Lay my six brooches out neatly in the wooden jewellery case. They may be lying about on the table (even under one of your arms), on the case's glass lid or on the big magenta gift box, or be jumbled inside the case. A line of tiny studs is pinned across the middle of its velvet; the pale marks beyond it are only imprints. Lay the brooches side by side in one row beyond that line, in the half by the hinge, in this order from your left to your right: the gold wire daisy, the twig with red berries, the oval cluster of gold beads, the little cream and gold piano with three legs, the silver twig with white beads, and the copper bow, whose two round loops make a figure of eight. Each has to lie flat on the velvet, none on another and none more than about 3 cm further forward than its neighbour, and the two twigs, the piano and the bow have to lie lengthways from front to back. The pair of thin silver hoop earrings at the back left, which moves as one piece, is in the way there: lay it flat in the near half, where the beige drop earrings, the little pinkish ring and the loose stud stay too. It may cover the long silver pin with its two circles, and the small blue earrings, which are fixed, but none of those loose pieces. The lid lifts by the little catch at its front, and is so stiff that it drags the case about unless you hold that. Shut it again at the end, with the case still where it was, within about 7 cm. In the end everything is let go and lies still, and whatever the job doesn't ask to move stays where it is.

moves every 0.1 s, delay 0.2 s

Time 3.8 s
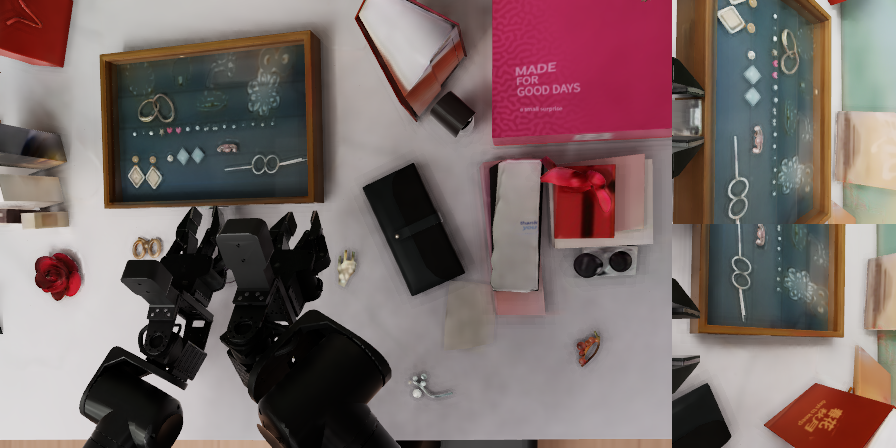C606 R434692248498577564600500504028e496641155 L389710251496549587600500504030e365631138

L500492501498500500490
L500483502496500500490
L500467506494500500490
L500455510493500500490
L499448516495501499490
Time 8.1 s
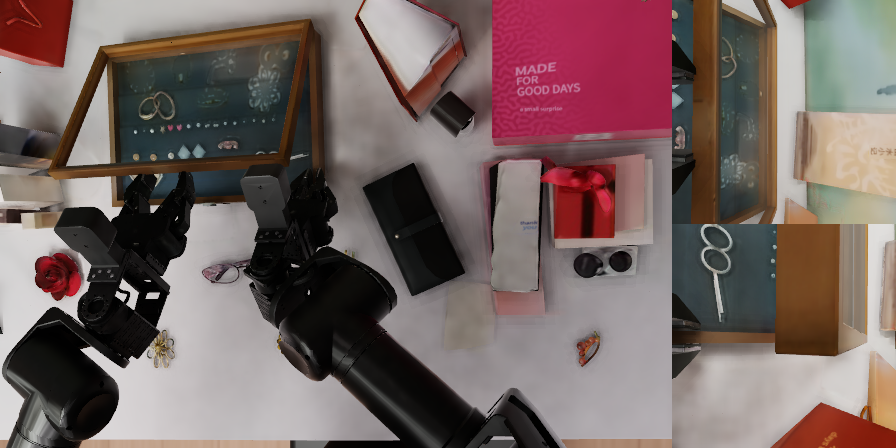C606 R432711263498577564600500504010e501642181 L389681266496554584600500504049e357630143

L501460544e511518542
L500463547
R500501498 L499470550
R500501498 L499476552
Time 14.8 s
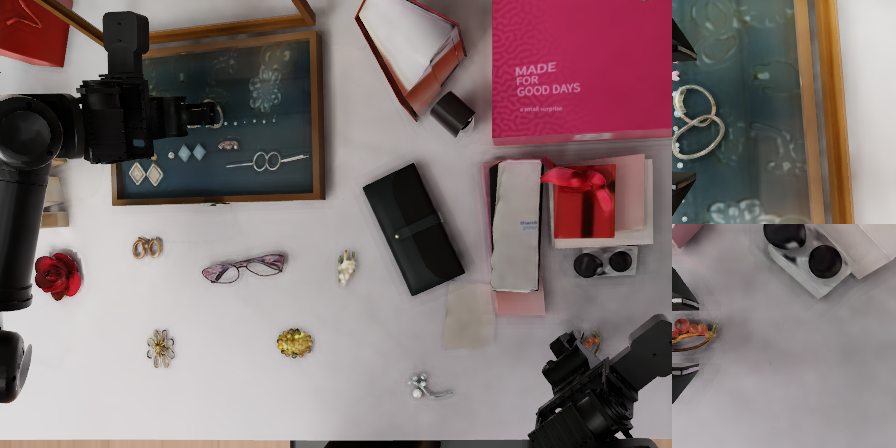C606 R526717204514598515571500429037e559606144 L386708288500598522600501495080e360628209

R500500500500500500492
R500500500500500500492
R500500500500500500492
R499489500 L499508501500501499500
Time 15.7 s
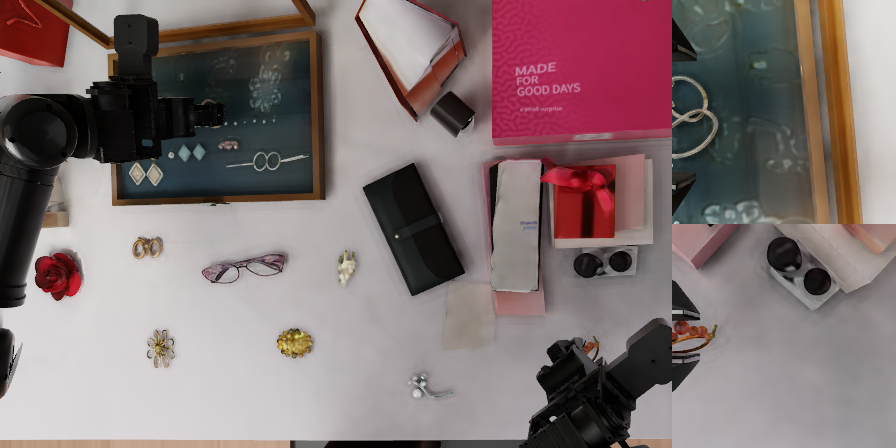C606 R523705204515598515571500429025e561603144 L385713288501598522600500493080e359627211

R427494507501487502490e461549494 L502504500500501500476
R425497510501487502490e455550498 L502502500500501500476
R427499508500488501490 L502500501500500500484
R427499509501487502490 L501500500500500500493
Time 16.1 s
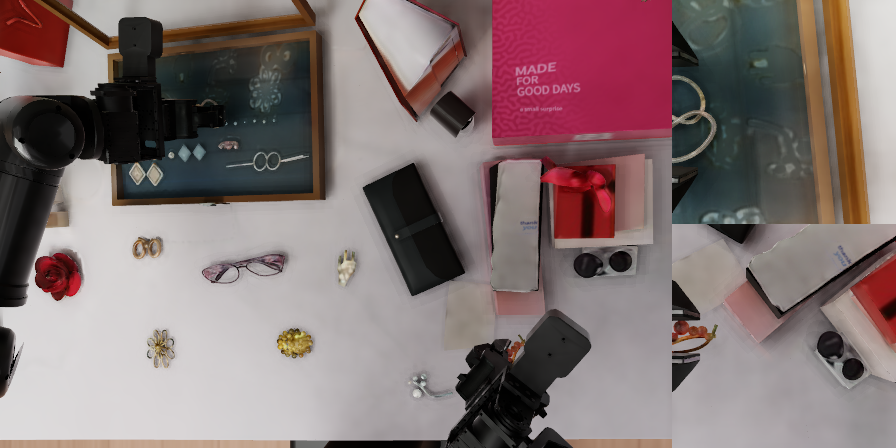C606 R498697205513598517582499443025e552614143 L385715288501598522600501493069e359626211

R427499508501486502490 L501500500500500500493
R428499507501486501490e443534509 L501500500500500500493
R428503507500487501490e439529509
R429507506499489501490
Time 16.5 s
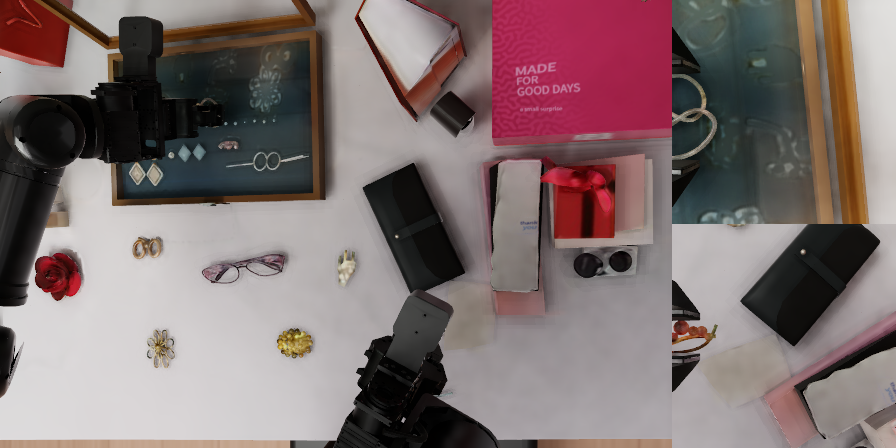C606 R469697207509598519592500460025e533630147 L385715289501598522600501493064e360626211

R449526506500492500490
R468544504501496500490
R489541501
R497528499
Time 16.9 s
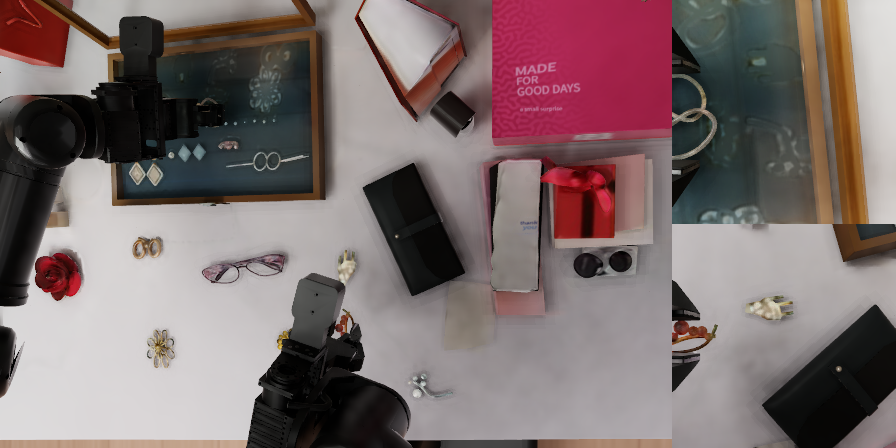C606 R444705210505598520596501473025e513639152 L385715289501598522600501493064e360626211

R500517501
R500510500
R500504501
hold
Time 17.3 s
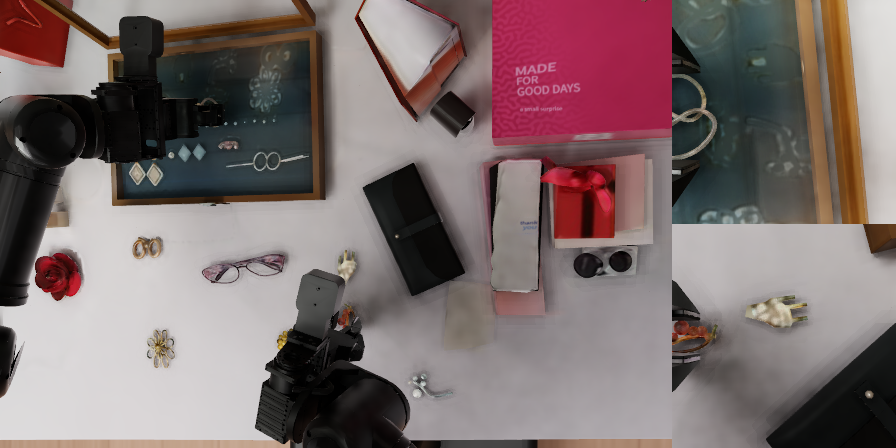C606 R442716209505598520597500474025e510640154 L385715289501598522600501493064e360626211

hold
hold
R500500501500500500514 L501489499
R500500501500500500508 L502478498
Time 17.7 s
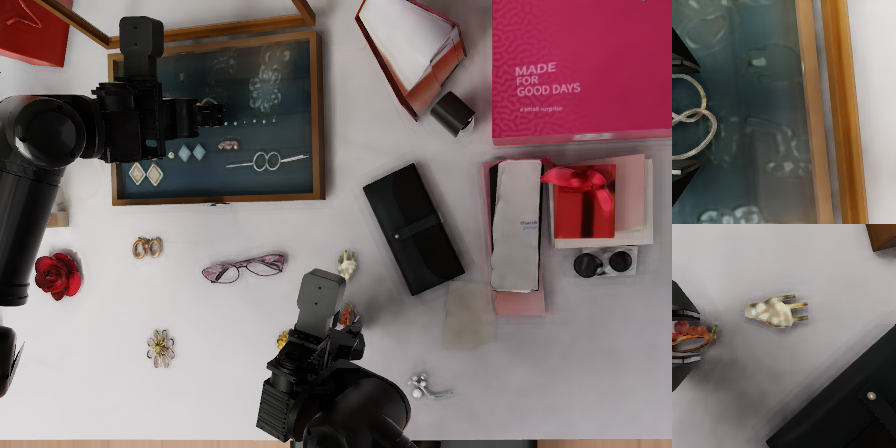C606 R442717209505598520597500474025e509640154 L385715289501598522600501493064e360627211

R500500500500500500505 L516466489500499500490
L528460479500497500490
R500490500 L547477468501495498490
R501480500 L552495460501492498490e521524463
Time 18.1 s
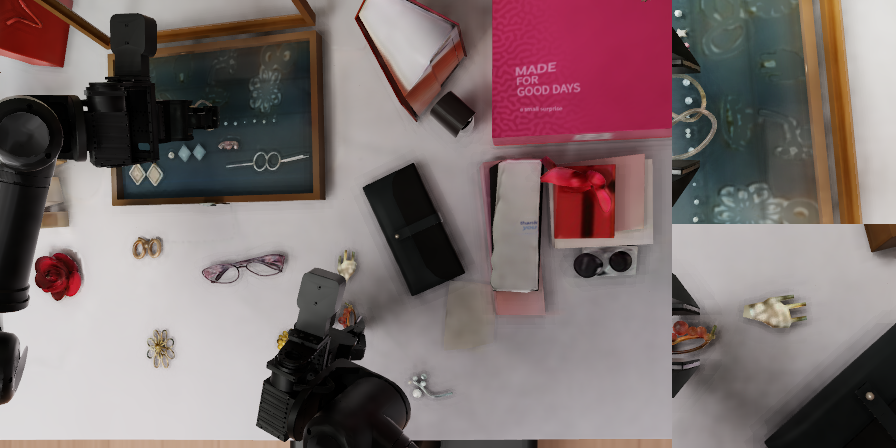C606 R442716210505598520597500474033e510640154 L390704285499598521600503494064e361629207

R512463504501499500500 L549517460499494498490e514517468
R524452507502498500500 L538532468
R541457516507494499500 L522532482
R552467520511491498500 L509526492
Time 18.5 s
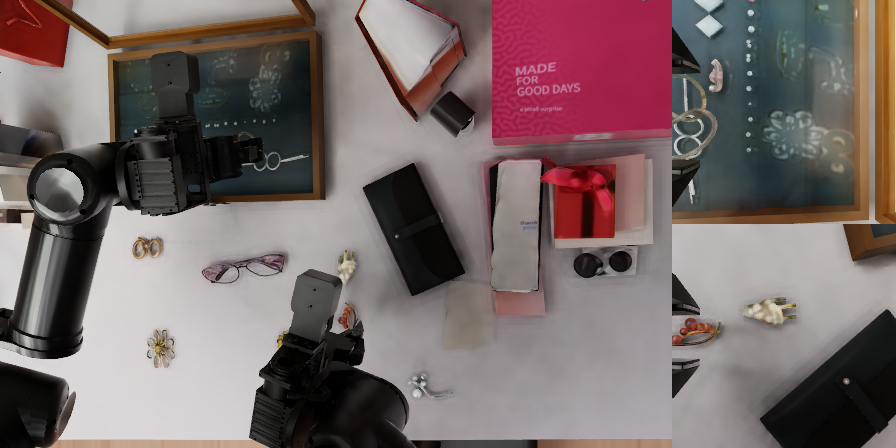C606 R445705211506598521597500475033e514639153 L408704272498598522600501503064e368637196

R560473522513490498500 L499518499
R559475521513489498500e559469495 L499511499
R562478521512489497500e558461494 L499505500
R563479521512489498500 L498502500e493497503
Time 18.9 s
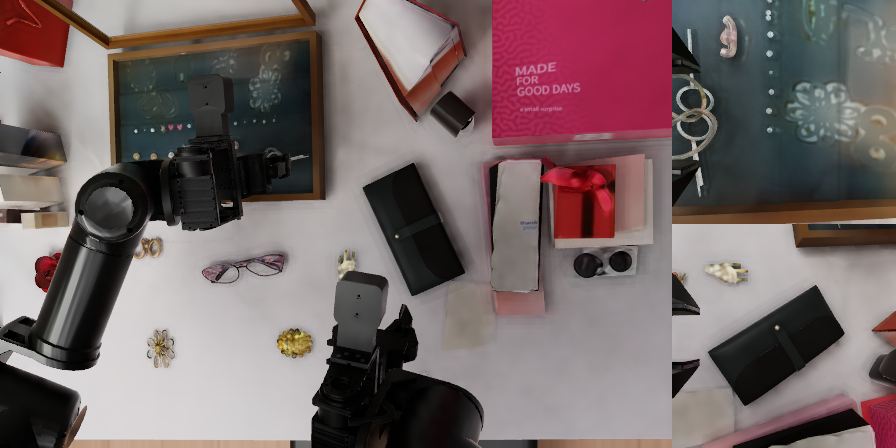C606 R466691219503593537599502489033e536631155 L413713268499598521600501503064e370638193

R564480522513489499500 L498501501e492497504
R563481521513489499500 L497501501
R557484517511490498500
R550486513509491498500
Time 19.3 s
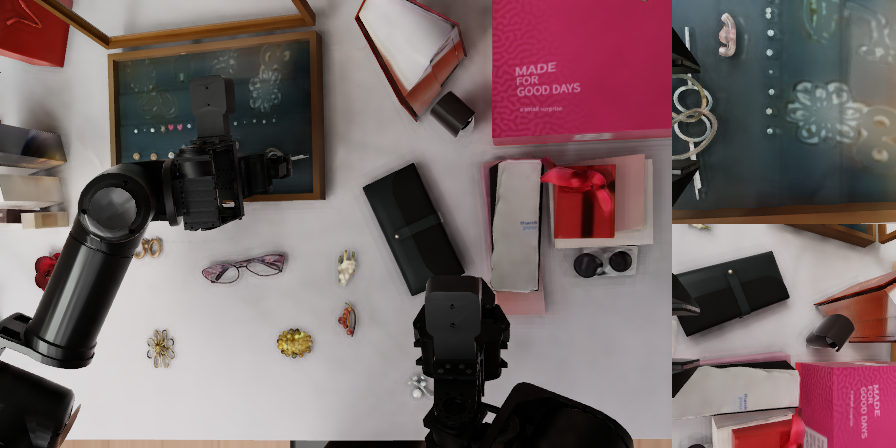C606 R490683229495584554600503505033e561609156 L412714268499598521600501503064e369638194

R535492507506494498500e520450524
R522498502503496498500e510469520
R509500499
R503501499 Le495498502
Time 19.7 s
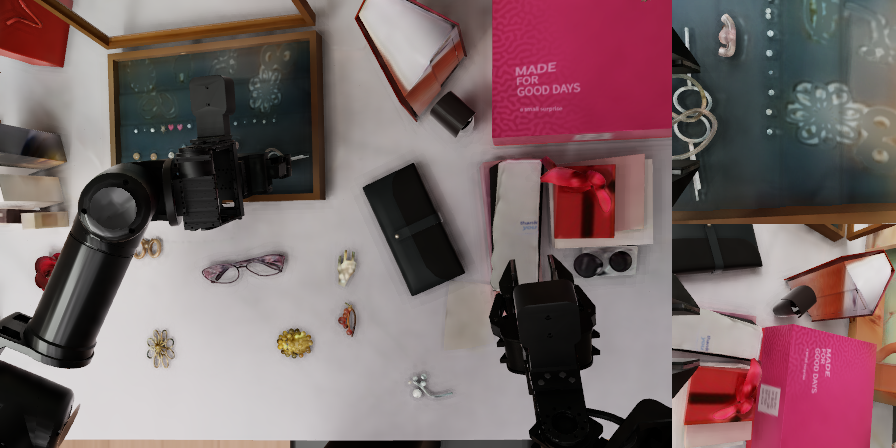C606 R507677235489576564599501516033e574585165 L412714268499598521600501503064e369638194

Le495498502
hold
hold
hold
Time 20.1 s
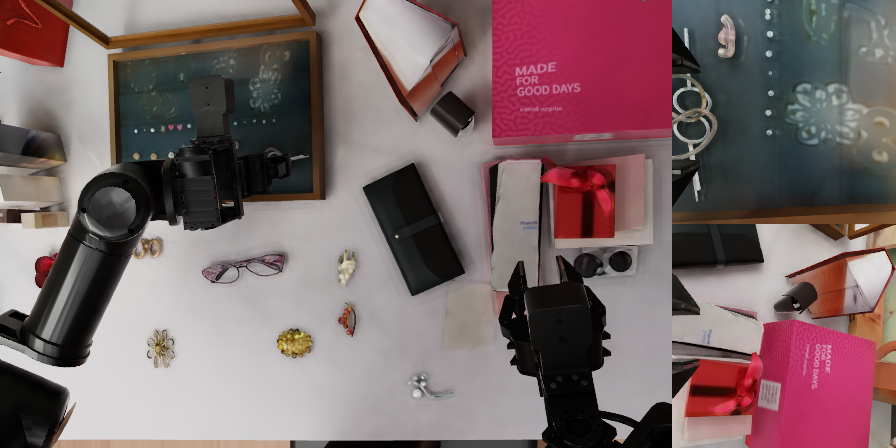C606 R509677235489576564599500516033e575582167 L412714268498598521600501503064e368637195

L501500500500499500514
L501500500500499500508
L501499499500500499505
hold
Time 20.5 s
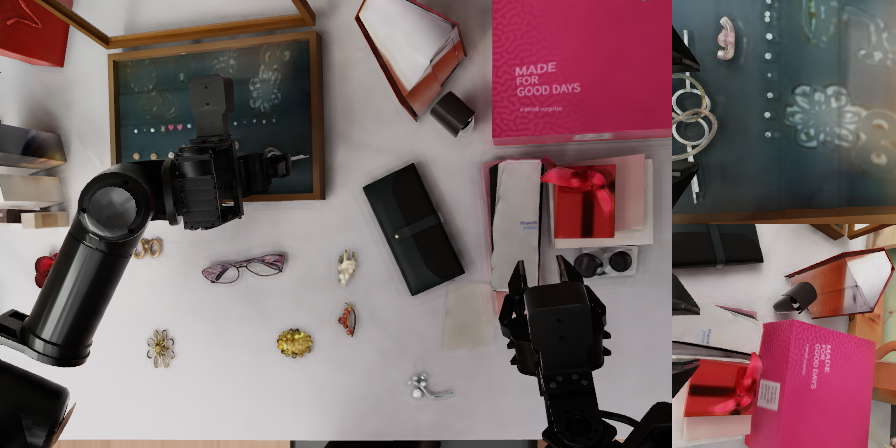C606 R509677235489576564599500517033e575582167 L412714268498598522600501503069e368637195

L500489499
L500479499
L488468486
L478461470
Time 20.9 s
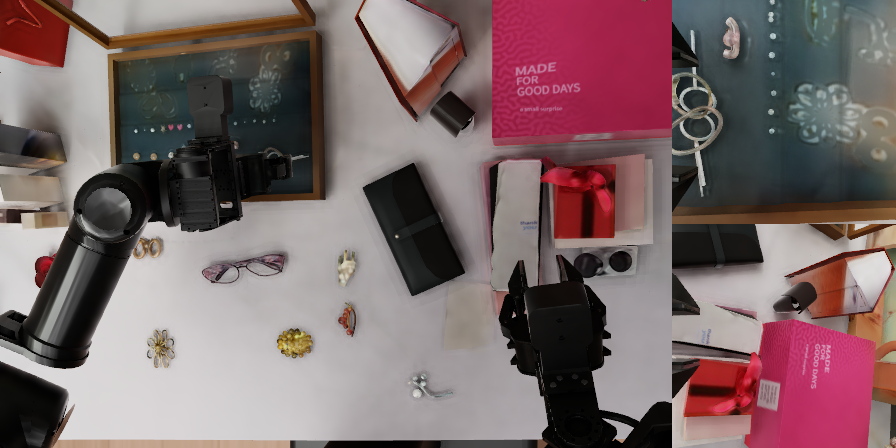C606 R509677235489576564599500517033e575582167 L412711268499598521600501503072e366637193

L468477455500501501493
L464493446501501500493e457487449
L461501440500501500495e454479445
L461500440
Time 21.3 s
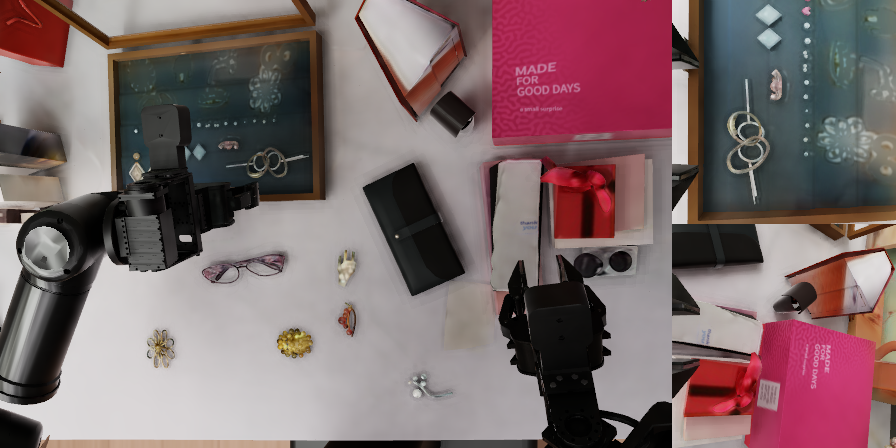C606 R509677235489576564599500517033e575582167 L403700254499598522600500503069e356635181

L461500440499502501500
L461500440
L461500439
L461500438499501501500
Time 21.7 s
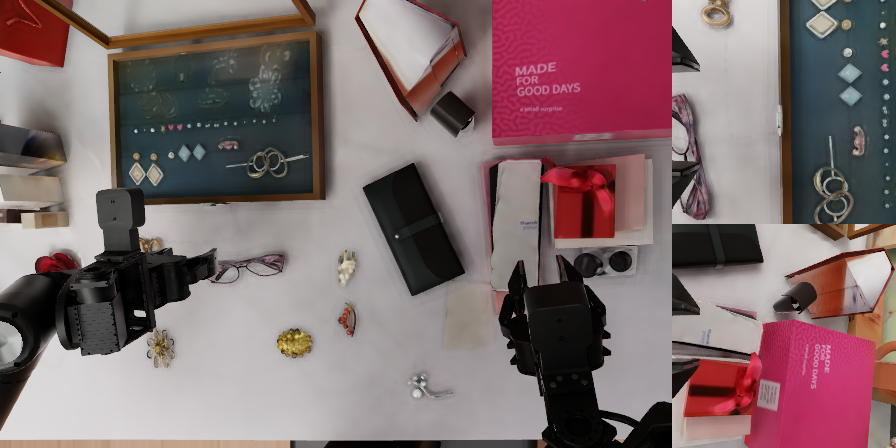C606 R509677235489576564599500517033e575582167 L387700231500598522600500501066e339623159

L462501437499502501500
L462501437
L470514449
L477528461
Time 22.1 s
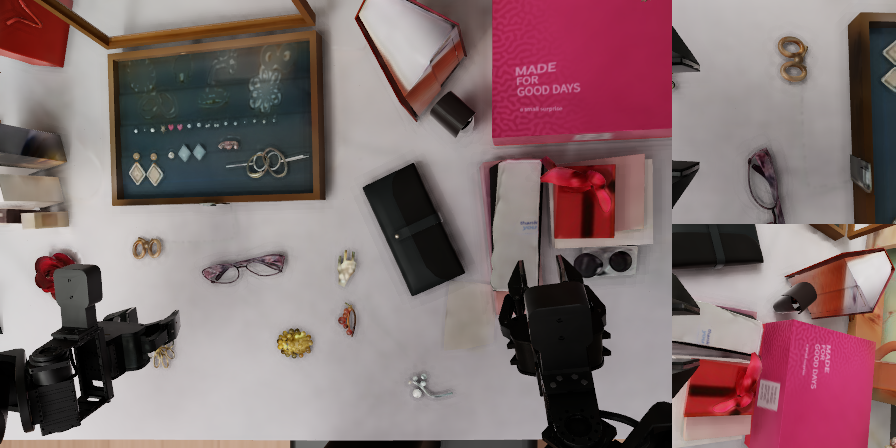C606 R509677235489576564599500517033e575582167 L372701208500597523600500499066e329603142

L488527479
L497521490
L501510501
L501502501
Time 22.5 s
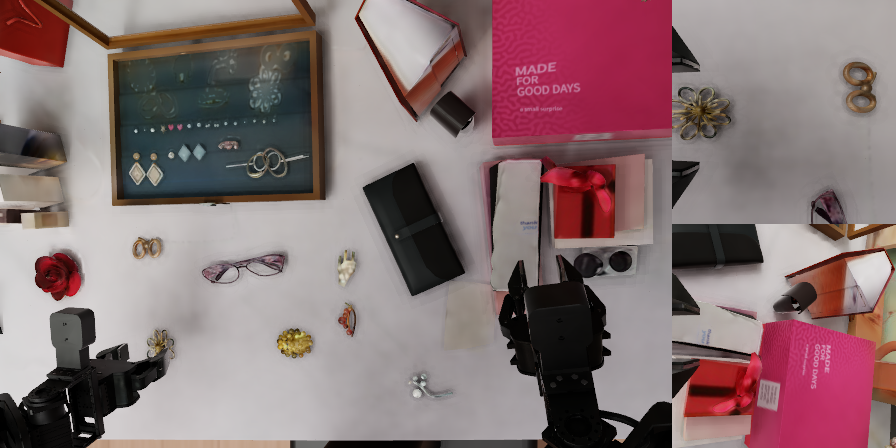C606 R509677235489576564599500517033e575582167 L364710195499598521600501499066e328595135

hold
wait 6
L498506501500501500500
L496512501
L496514500
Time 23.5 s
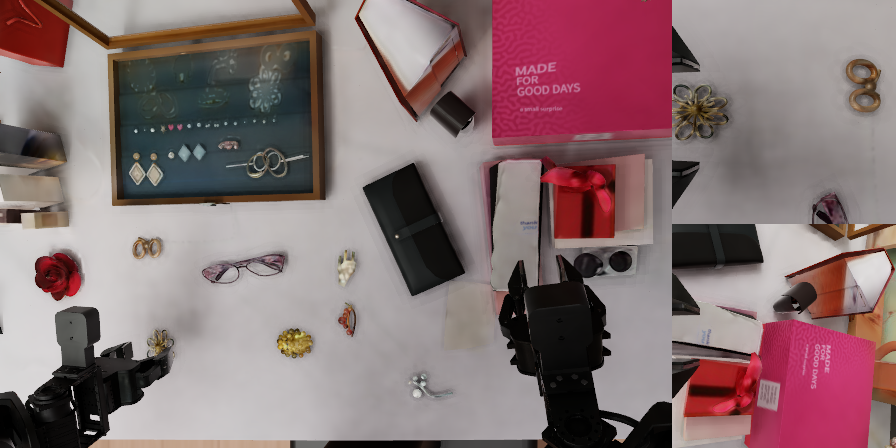C606 R509677235489576564599500517033e575582167 L364712195499598522600501499066e329597135

L498514499
L500511499
L500508499
L500504500500500500475
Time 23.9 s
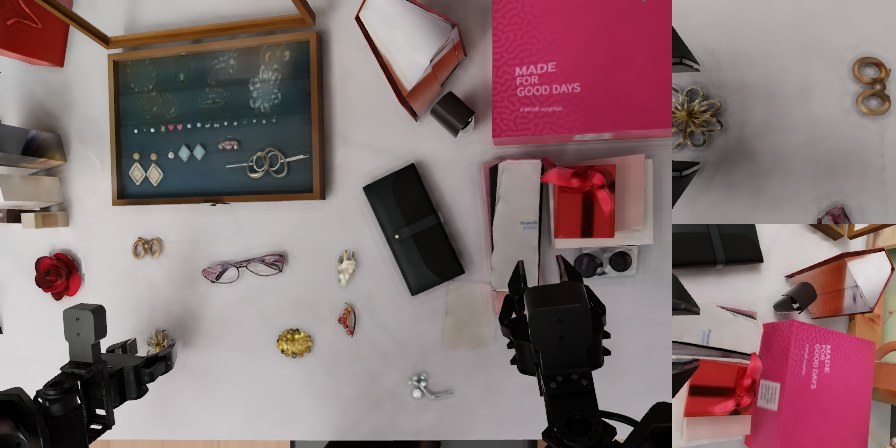C606 R509677235489576564599500517033e575582167 L363717195499598522600501498066e330600136

L500502500500500500475
L500501500500500500484
L500502499500500500492
L500502499500500500492
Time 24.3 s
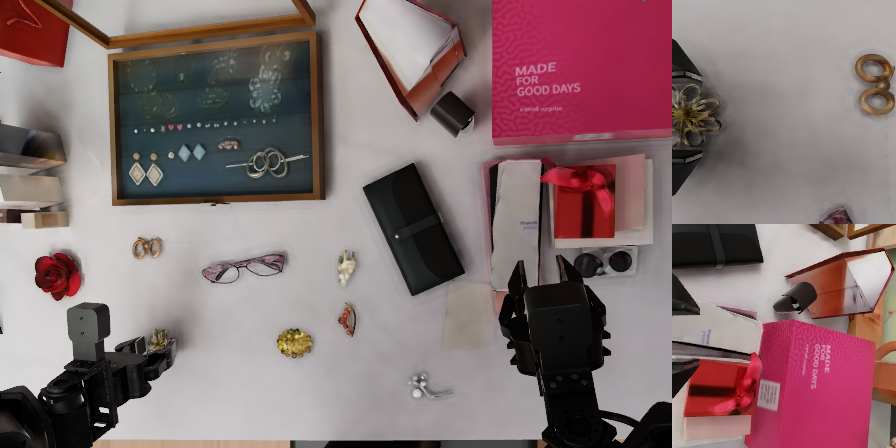C606 R509677235489576564599500517033e575582167 L363718195499598522600501498050e330601136

L499501498499500500492
L499501498
L499501498
L499501498
